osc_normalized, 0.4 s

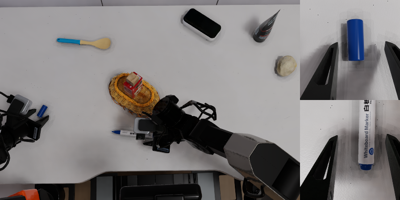R 194 20 26, 6 59 -80, 99 -10 -1, 44. L 263 346 21, 61 -32 -73, -43 -90 3, 44. Camera 31 13 909, 30 0 -96, -1 -100 0

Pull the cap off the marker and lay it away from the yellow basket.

[-0.038, -0.277, 0.412, 0.003, -0.002, -0.001, 0.05, -0.162, 0.005, 0.355, -0.003, -0.002, 0.013, 0.05]
